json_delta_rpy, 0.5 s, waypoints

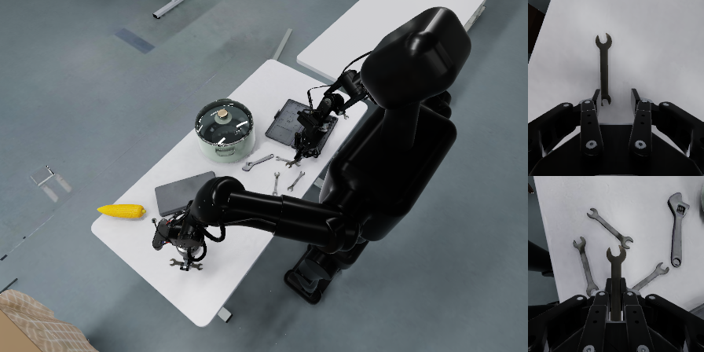R 310 -97 71, 11 52 -85, 98 -22 0, 12. L 339 451 62, 12 7 -99, 54 -84 0, 43. Camera -53 507 1113, 34 -37 -86, -75 -66 -1

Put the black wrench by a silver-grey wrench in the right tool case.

{"right": {"position": {"x": 26.6, "y": -97.6, "z": 0.3}, "rotation": {"roll": -0.1, "pitch": -0.3, "yaw": -6.7}, "grip": 0.00}, "left": {"position": {"x": -0.1, "y": 0.1, "z": 0.0}, "rotation": {"roll": 0.0, "pitch": -0.1, "yaw": 0.0}, "grip": 0.50}}
